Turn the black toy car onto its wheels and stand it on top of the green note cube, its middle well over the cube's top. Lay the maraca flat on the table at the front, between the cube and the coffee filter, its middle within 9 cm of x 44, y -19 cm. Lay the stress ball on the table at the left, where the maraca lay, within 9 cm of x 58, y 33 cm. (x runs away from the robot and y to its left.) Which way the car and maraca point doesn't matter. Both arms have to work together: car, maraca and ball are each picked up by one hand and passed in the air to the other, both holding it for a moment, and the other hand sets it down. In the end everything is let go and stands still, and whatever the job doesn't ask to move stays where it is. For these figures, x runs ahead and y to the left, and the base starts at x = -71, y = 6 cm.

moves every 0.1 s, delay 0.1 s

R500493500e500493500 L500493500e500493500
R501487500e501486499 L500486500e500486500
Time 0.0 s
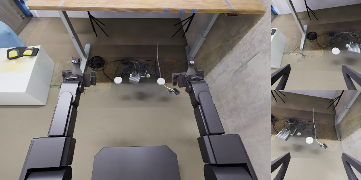C560 R568629350505555583599486503099e579604234 L433627348488553584599514505099e432604230

R501480500e501480499 L500479500e500480500
R501474499e501474500 L499473501e500474500
R501469500e501469500 L500469501e500469501
R501466500e500465500 L499465500e500465500
R500462500e500462499 L500461500e500462500
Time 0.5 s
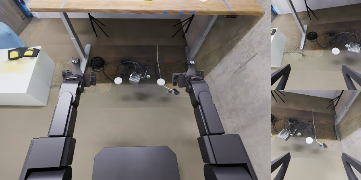C560 R569626350505556583599486503099e580602234 L434625348488554583599514505099e433602231

R500458501e500458499 L500456502e500458500
R500458501e500454499 L499456502e500454500
R501458501e500450499 L499456502e501450500
R501457501e499446499 L499455502e502446500
R501457502e498442499 L500454503e503442500
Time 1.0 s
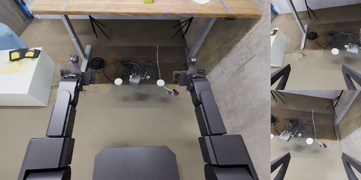C561 R570628351506556582599487502099e581608235 L436626349489555583599514505099e433607232

R500457502e497438499 L500454503e504439500
R501456503e496435499 L500454503e505435499
R501462503e495438499 L500460504e506438499
R501469503e493442498 L500467504e507442499
R500469501e493438497 L499466503e508438498
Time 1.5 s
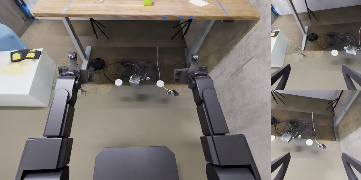C560 R565621354506555583599487502099e576604238 L430619353489553584599514504099e426603236

R501472501e493441497 L499470502e508441498
R500469501e493437497 L499466502e508437498
R501472501e493440497 L499469502e508440498
R500467501e493436497 L499465502e508436498
R501471501e493439497 L499468502e508439498
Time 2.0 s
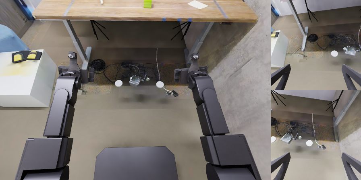C560 R566622351506556583599487502099e578605235 L432620349489554583599514504099e427604233

R500473502e493442497 L499471503e508442498
R501470501e493438497 L499467502e508438498
R501473500e493441497 L499470501e508441498
R501469501e493437497 L499467502e508437498
R501472501e493440497 L499469502e508440498
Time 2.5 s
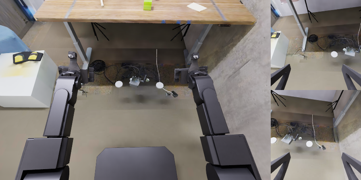C560 R568619352505555583599487503099e581602236 L433617349488554583599514506099e431601232

R501470501e493438497 L499468502e508438498
R501473501e493441497 L499470502e508441498
R501476501e493444497 L499473502e508444498
R501479501e493447497 L499477502e508447498
R501483500e493450497 L499480501e508450498
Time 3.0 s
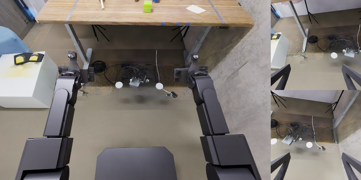C560 R567621352505554584599487503099e580604236 L433619349488552585599514505099e430604232

R501485499e493453497 L499484500e508453498
R502484499e494456497 L498485500e507456498
R501483499e494459498 L499484500e507459498
R500484500e494462498 L499484500e506462498
R500484500e494465498 L500483500e506465498
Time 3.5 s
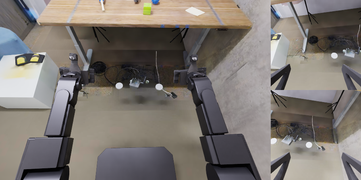C560 R568624354505555584599486503099e580604238 L432622352488553584599515504099e429603235

R500484499e494468498 L500484500e506468498
R500483499e495471498 L501483500e506471499
R500484499e496473499 L501484499e504473499
R500485499e497476499 L500483500e502476499
R500485499e498479499 L500484499e502478499
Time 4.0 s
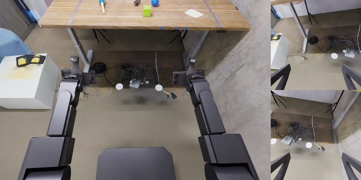C561 R566630353506555583599486502099e576607237 L431628352489553584599515504099e428606235

R500484499e499481499 L500484500e501481499
R500487499e500484499 L500486500e501484499
R500489499e500487499 L500490500e501487499
R500493499e500490499 L500492500e501490499
R500495499 L500495499
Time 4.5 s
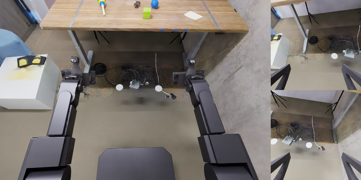C560 R565628351505555583599486503099e575605235 L429626350488553584599515505099e427605232

R499497500 L501497500
L501498500
L501498500
L501497500
L501498500
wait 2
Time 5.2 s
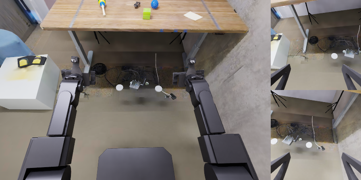C560 R565629351505555583599486503099e576605234 L429627350488553584599515505099e427605231

hold
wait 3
R504486494499498501500 L498486494499502499500
R507473489498496502500 L496473489498504498500
R515452485500495502500 L491453484499506497500
R523441485501495501500 L484442483500507498500
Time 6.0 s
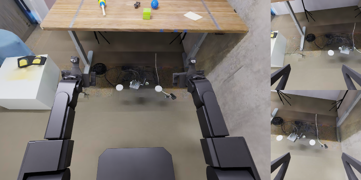C560 R564624346497561579599492510099e579604232 L432623344497560580600509498099e425604229

R523434484502495501500 L480434482501508499500
R520435482500494502500 L485435479500509499500
R519435481500493502500 L486435479501508499500
R520436482501494501500 L487438479500508499500
R519442486502495500500 L489446483500507500500
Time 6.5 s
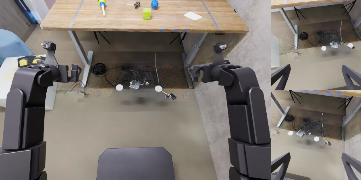C560 R572598336483565574597500522099e593599230 L426597333512565575599501483099e412599226

R514448489502496500500 L489450487501506500500
R512458493502497500500 L493458491502505500500
R509465495503497500500e526482503 L493465494503503502500
R507479498e520486501 L498478497502503501500e478485502
R505488500502499497500 L498486500e482487501
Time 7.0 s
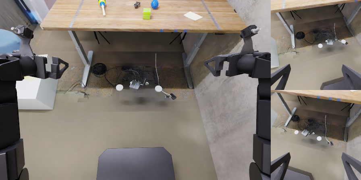C560 R578582331479565573596501527099e602594230 L423583328518565574598498478099e404595226

R498495501 L500492500501502503500
R497496501 L505495500
R497496501 L505495500
R497496501 L504495499
R497496501 L503496500
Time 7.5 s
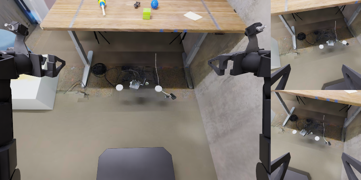C560 R578582331479565573596501527099e605592230 L422582327517565574597500477099e401593226

R497496501 L502497500
R498496501 L501497500
R499497501 L500497500
R499499500 L499497500
L499498501
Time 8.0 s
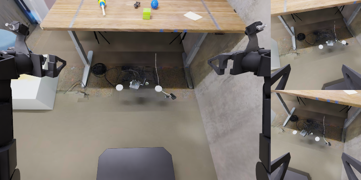C560 R577581331478564573596500528099e605592231 L423582327518565574597501476099e401593226

L500498501
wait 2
B505500499
B510500499
B515500499
B519500500
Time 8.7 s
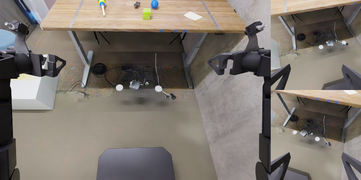C560 R577581332478564573596501528099e605592232 L423581328518564574597501476099e401593227

B520500500
B521500500
B520500500
B520500500
B520500500
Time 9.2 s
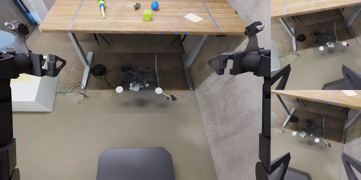C561 R580582332479564574596501527099e607593231 L426582330519564574597501475099e403593229

B521500500
B521500500
B521500500
B521500500
B521500500
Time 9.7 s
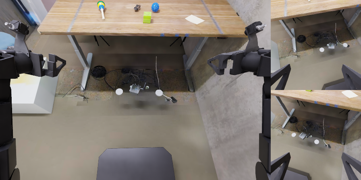C559 R582583332478564573596501528099e609594232 L428583328518564574597501477099e405594227

B520500500
B520500500
B520499500
B520499500
B521499500
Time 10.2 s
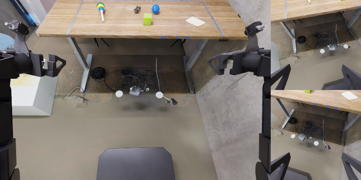C560 R585583332478564573596501528099e612594232 L431583329518564574597501476099e408594228

B521499500
B521499500
B521499500
B521499500
B521499500
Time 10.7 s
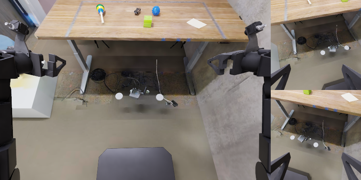C560 R580587330479564574596501527099e607598229 L426587328519564574597501475099e403598227

B520499500
B520499500
B520499500
B521499500
B521499500
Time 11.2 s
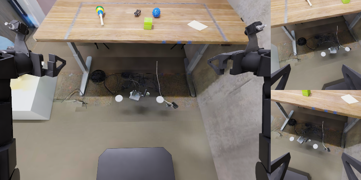C560 R580583335478564573596501528099e608594234 L426583330517564575597501477099e404594229

B521499500
B521499500
B521499500
B520499500
B520499500
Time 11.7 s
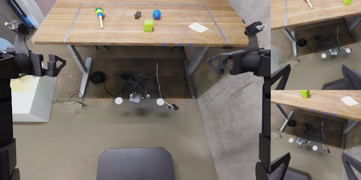C560 R581584329479564574596501527099e607594228 L427584328519564574597501475099e403595227

B520499500
B521499500
B521499500
B521499500
B521498500
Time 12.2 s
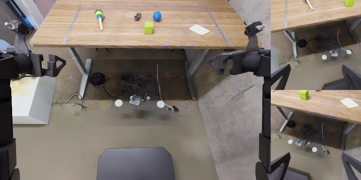C560 R581582333478564573596501528099e608593232 L427582329518564574597501476099e405593227

B521498500
B521498500
B520499500
B520499500
B520499500
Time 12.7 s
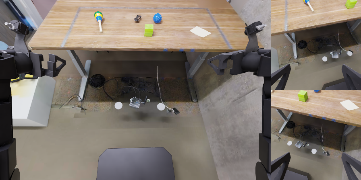C560 R581580329479564574596501527099e607591229 L426580326518564574597501476099e403591225

B520499500
B521499500
B521499500
B521499500
B521499500
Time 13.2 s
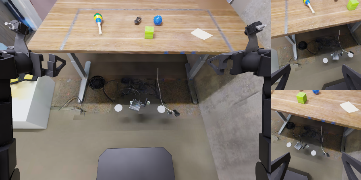C560 R581582335477564573596501529099e610593235 L428582329517564575598501478099e407594228

B521499500
B521499500
B520499500
B520499500
B520498500
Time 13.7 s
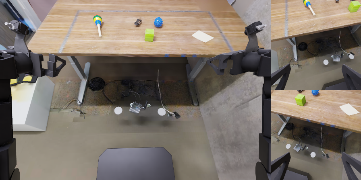C560 R580582328478564573596501528099e607593227 L426582324518564574597501476099e403593223

B520498500
B521498500
B521499500
B521499500
B521499500
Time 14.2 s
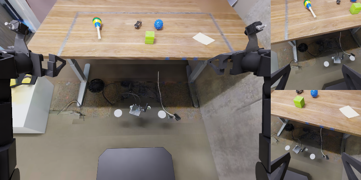C560 R582579330480564574597501526099e607590229 L428579330519564574597501474099e403590229

B521499500
B521499500
B520499500
B520499500
B520499500
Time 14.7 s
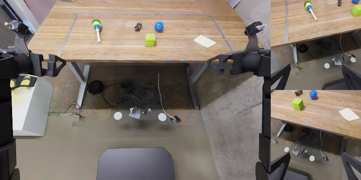C559 R576582332478564573596501528099e604592231 L422582328518564574597501476099e400593227

B520499500
B521499500
B521499500
B521499500
B521498500
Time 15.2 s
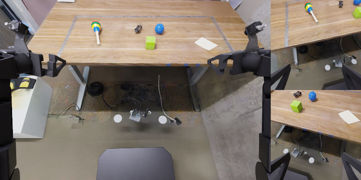C560 R582583334478564573596501528099e610594234 L428583330517564575597501477099e406594228

B521498500
B521498500
B520499500
B520499500
B520499500
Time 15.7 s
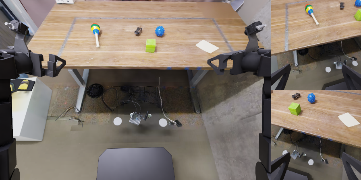C560 R582585337479564574596501527099e609596237 L428585334518564574597501476099e405596233

B520499500
B521499500
B521499500
B521499500
B521499500
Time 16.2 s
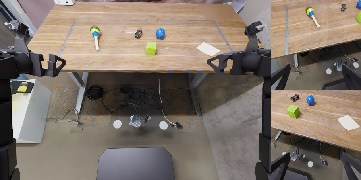C560 R577582331478564573596501528099e605593231 L424582327517564575597501477099e401593226

B521499500
B521499500
B521499500
B521499500
B520498500
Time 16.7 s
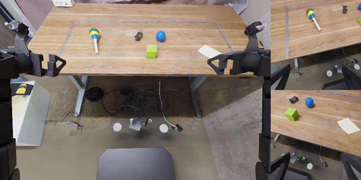C560 R580583333478564573596501528099e607594232 L426583330518564574597501476099e403594228

B520498500
B520498500
B520499500
B521499500
B521499500
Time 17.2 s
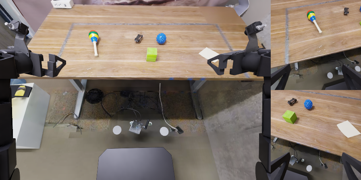C560 R578583333478564573596501529099e606594233 L424583328517564575597501477099e403594227

B521499500
B521499500
B521499500
B521499500
B520499500
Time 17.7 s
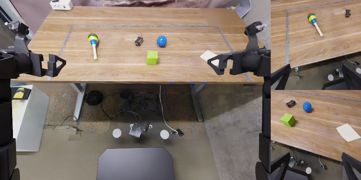C560 R580582334478564573596501529099e609593234 L426582330517564575597501477099e405593228

B520499500
B520499500
B520499500
B521499500
B521499500
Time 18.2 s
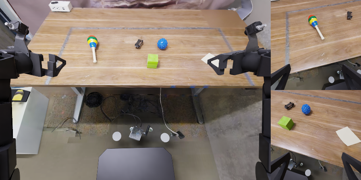C560 R579583334478564573596501528099e606594234 L425583331518564574597501476099e402594230

B521498500
B521498500
B521498500
B520499500
B520499500
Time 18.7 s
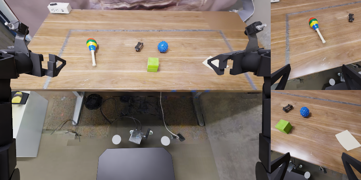C560 R578577335478564573596501528099e606588235 L424577331517564575597501477099e402588229

B520499500
B521499500
B521499500
B521499500
B521499500
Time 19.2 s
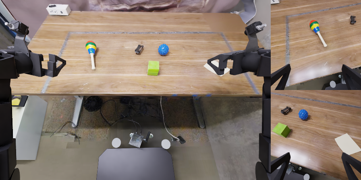C560 R584579335480564574597501526099e609590233 L430579334519564574597501474099e405590233

B521499500
B520499500
B520499500
B520499500
B521499500
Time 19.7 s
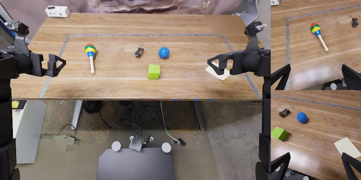C560 R581580333479564574596501527099e608591232 L427580331519564574597501475099e404591230

B521498500
B521498500
B521498500
B521499500
B520499500
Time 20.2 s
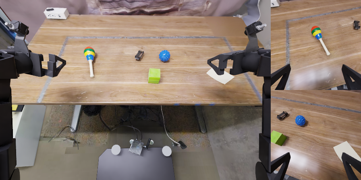C559 R581581333480564574596501526099e606592232 L427581332519564574597501475099e402592231

B520499500
B520499500
B521499500
B521499500
B521499500
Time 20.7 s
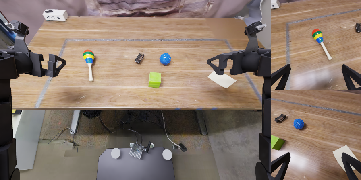C559 R583581335478564573596501528099e611591235 L429580331518564574597501477099e407592230

B521499500
B521499500
B520499500
B520499500
B515499500
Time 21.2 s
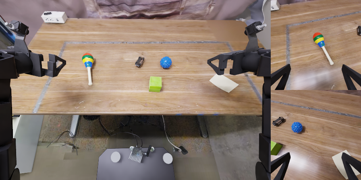C559 R580582337478564573596501529099e608593236 L426582332517564575597501477099e404593231

B511499500
B506499500
hold
hold
hold
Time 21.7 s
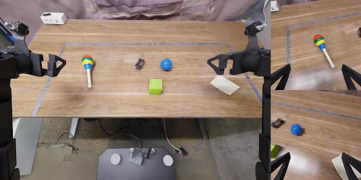C560 R580584330478564573596501528099e608595229 L425585326515565575598502479097e407597226

hold
L506506506499495500490
L513513511498490499490
L528518516497489497483
L531521519497487498489e533514523
L530521520497488497484e530511523
L525521516496491499489
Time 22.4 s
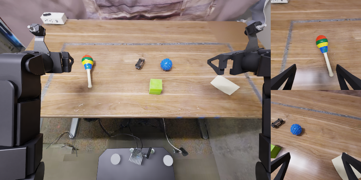C560 R580584330478564573596501528099e608595229 L433592333498567574600501501072e417602232

L520517513497492498494
L517514511497494499500
L512512510497494499500
L512510510498495499500
L511509508498496499500
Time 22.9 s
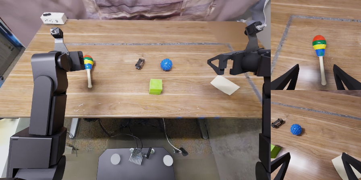C560 R580584330478564573596501528099e608595229 L439598338489569571599500514065e427605238

L508507505
L507505505499498500500
L506505505499497500500
L510506506499497499500
L508506506499497500500
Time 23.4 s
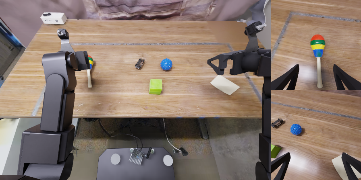C560 R580584330478564573596501528099e608595229 L441601339486570570598500520065e431606240

L507505505e505499506
L504503504
L502501503
L501500502
hold
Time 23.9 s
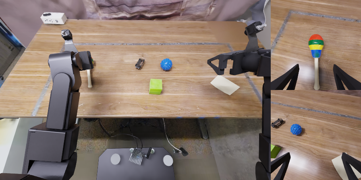C560 R580584330478564573596501528099e608595229 L442602340485571569598500521065e433606241

L501500502
hold
hold
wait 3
L500513501498499499500
L500526502496499499500
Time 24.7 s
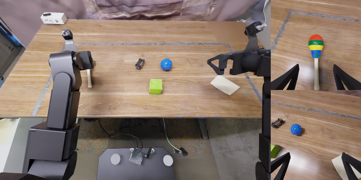C560 R580584330478564573596501528099e608595229 L442603341485571569598500521065e433606241

L501538501493499499500
L501539500493499498500
L502535498494500498500
L502530497495500498500
L501525497496500498500
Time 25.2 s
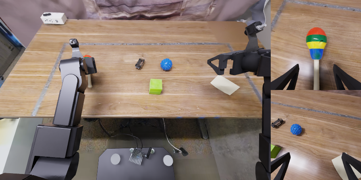C560 R580584330478564573596501528099e608595229 L442617344484575564597502523065e435607241

L502521497496500497500
L501518496496500497500
L501514497497500498500
L501512497
L501512497
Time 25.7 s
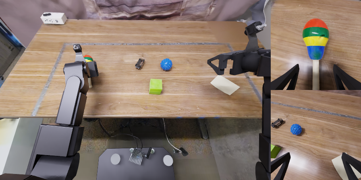C560 R580584330478564573596501528099e608595229 L442623344485577562597502522065e435607241

L501512497497500498500
L502513496497500498500
L501510497498500498500
L502507497
L501505497
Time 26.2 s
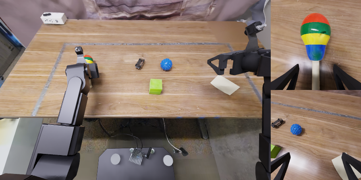C560 R580584330478564573596501528099e608595229 L442626344485578560598502522065e435607241

L501503497
L501503497
L501503497
L500502497
L499502497
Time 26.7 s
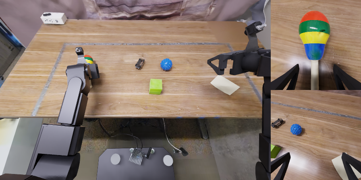C560 R580584330478564573596501528099e608595229 L442627344486579560598501522065e435607240

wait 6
L500498500
L501498500
L501498500
hold
hold
hold
L500499500500500500460
L500499500500500500460
